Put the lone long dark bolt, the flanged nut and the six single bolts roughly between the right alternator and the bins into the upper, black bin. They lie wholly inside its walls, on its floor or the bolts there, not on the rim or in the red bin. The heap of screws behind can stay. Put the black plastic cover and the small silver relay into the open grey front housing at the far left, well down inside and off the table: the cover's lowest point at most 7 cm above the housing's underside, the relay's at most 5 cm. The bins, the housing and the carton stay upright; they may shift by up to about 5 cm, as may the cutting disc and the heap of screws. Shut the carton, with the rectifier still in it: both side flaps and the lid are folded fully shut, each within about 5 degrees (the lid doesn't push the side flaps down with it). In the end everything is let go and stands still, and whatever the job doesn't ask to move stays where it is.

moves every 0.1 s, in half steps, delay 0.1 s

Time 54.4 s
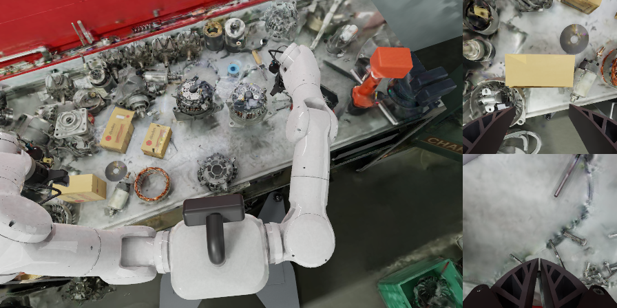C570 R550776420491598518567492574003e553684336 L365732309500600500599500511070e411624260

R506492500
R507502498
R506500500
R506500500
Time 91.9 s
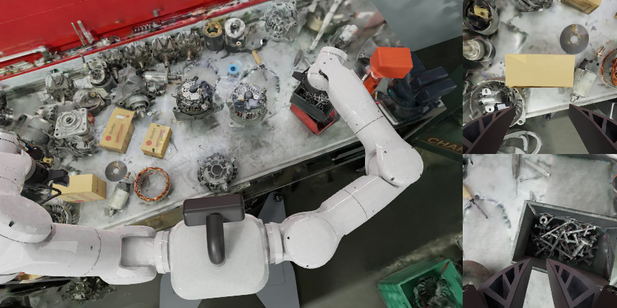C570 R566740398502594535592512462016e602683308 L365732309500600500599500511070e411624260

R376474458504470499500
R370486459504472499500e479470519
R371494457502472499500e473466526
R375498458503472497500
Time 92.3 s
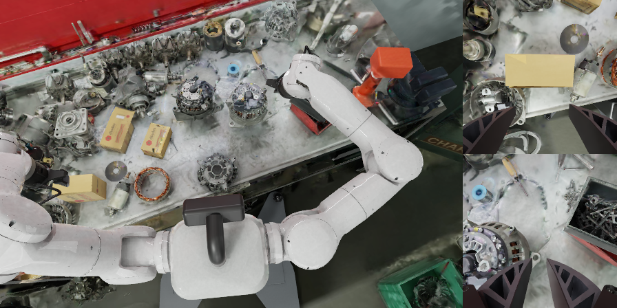C570 R542735390494593537597513481016e599680310 L365732309500600500599500511070e411624260

R373500457502474499500
R371498457502474500500
R369496456502474500500
R369498456502474499500e437470544
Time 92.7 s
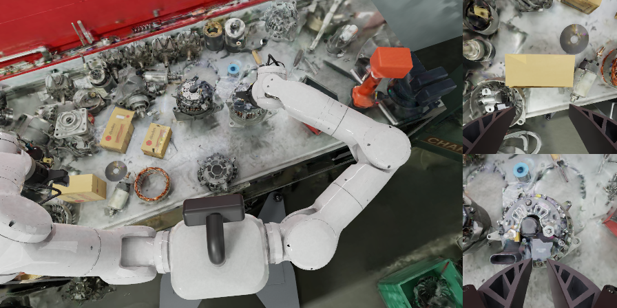C570 R520735383489592538599513497016e592676316 L365732309500600500599500511070e411624260

R369498454502474499500e429470542
R373498455502474499500
R373500455502474499500
R371498457502474499500
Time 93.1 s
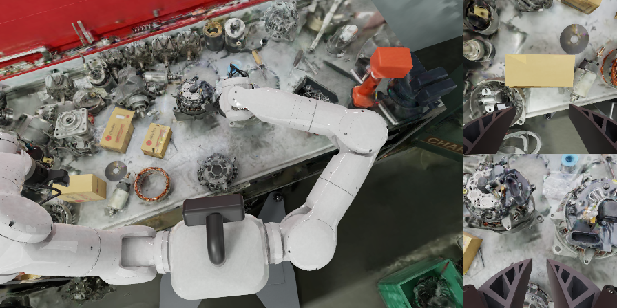C570 R491735373483591537598512516016e577671326 L365732309500600500599500511070e411624260

R369502454502474500505
R369504454502474500505
R379528457499470496500
R385548458496468491500
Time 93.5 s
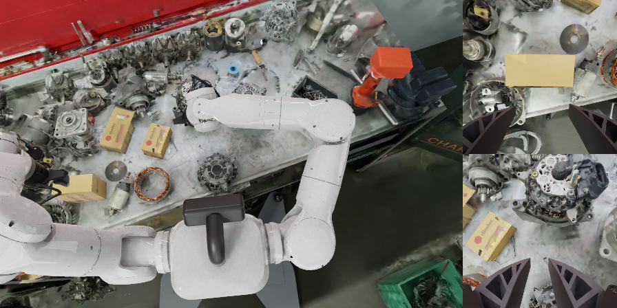C570 R466736365477591534593511534021e558671332 L365732309500600500599500511070e411624260

R411584467496472491500
R432606476500474494500e432564516
R467626485501478496500e464572511
R483630487502480499500
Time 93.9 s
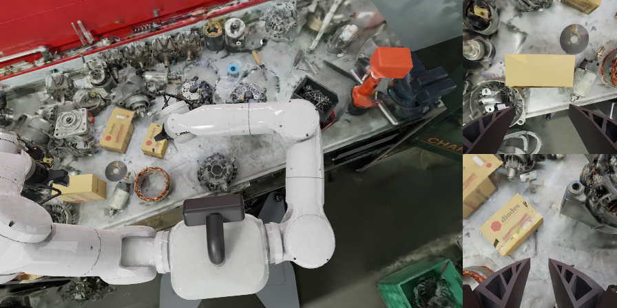C570 R450750360476592529586507550021e543677335 L365732309500600500599500511070e411624260

R500612494503486497500
R500590494500488498500
R499546498500494500500
R503516497
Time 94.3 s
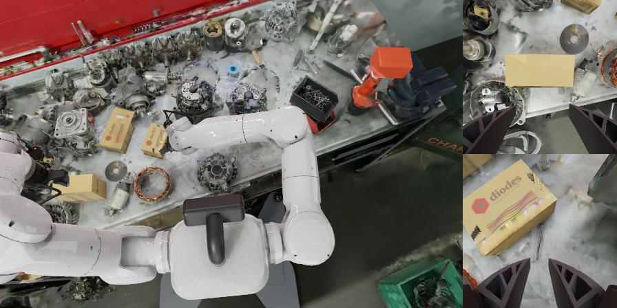C570 R448773358472592528580506560021e540689336 L365732309500600500599500511070e411624260

hold
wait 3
R493516504505508505500
R485532509507516512500
R485550502506520516500
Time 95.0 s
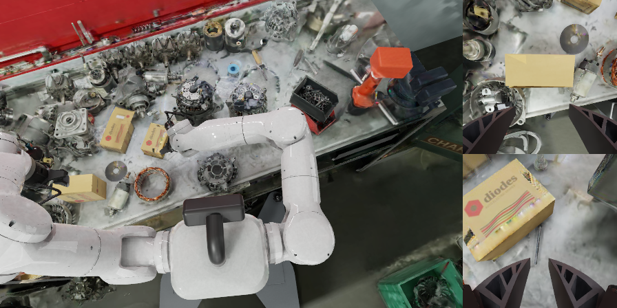C570 R447776360471590531582507557021e540691336 L365732309500600500599500511070e411624260

R484554506508524518500
R487546503504514509500
R489536503
R492520508
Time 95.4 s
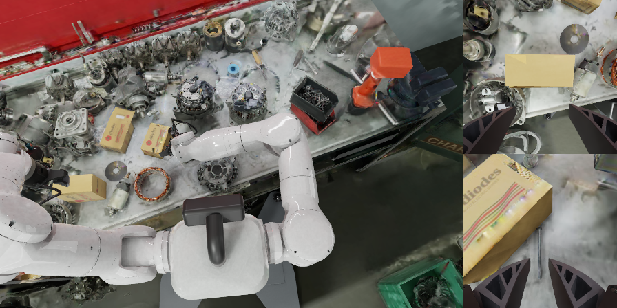C570 R444785361467586539587513547021e539699336 L365732309500600500599500511070e411624260

R500516502
R500508498500500500478
R500506498500500500478
R500504498500500500491
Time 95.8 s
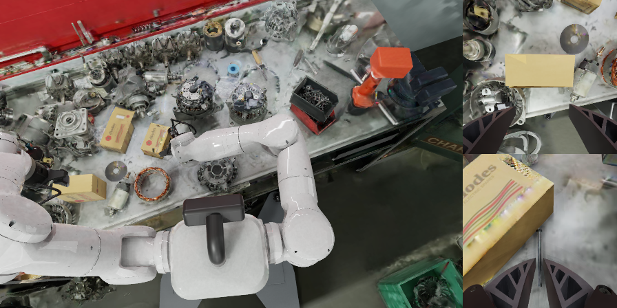C570 R443787362467586539588512547006e537700335 L365732309500600500599500511070e411624260

hold
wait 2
R508496494
R517488490
R525466484
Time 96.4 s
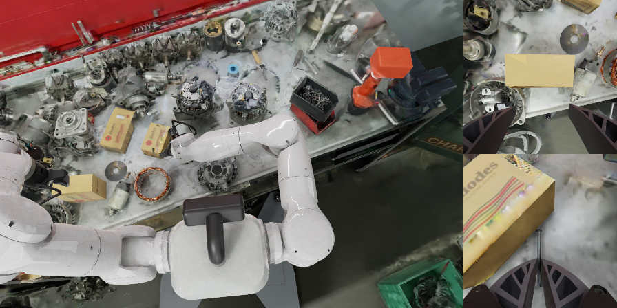C570 R444787361467586539587512547004e538700336 L365732309500600500599500511070e411624260

R526444480
R518438478
R515444481e522460502
R509468490e512472501
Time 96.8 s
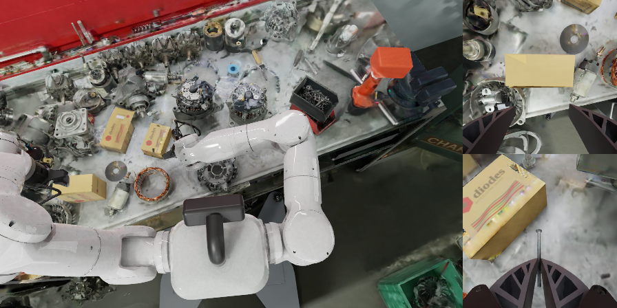C570 R449779357467586539588512547004e543695336 L365732309500600500599500511070e411624260

R504486501
R503498503
R501496504
R501498504
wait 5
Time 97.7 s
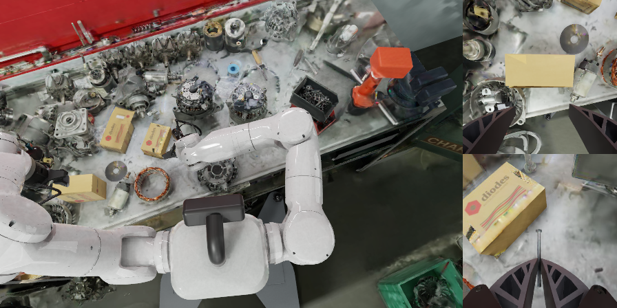C570 R450775355467586539588512547004e545692337 L365732309500600500599500511070e411624260

hold
R500466500
R500434500
R503394503
R514376503
R539374516
